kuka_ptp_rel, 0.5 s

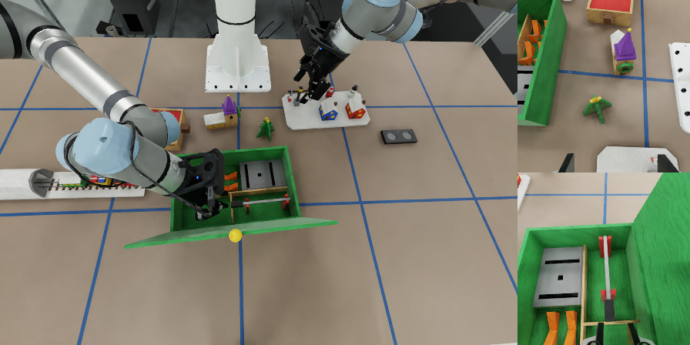R joints 48 -40 64 -50 134 -19, 623 -47 151, 0 47 -88, 100 0 0, 29. L joints -25 -96 -124 -119 -111 5, 288 187 172, 3 -42 -91, -100 -8 0, 88. Camera 804 7 707, -41 7 -91, 6 100 5

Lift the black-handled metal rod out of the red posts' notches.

R: PTP_REL {A1 -0.25, A2 0.14, A3 -0.48, A4 -0.17, A5 -0.03, A6 -0.99}
R: GRIP(30.0)
L: GRIP(87.6)
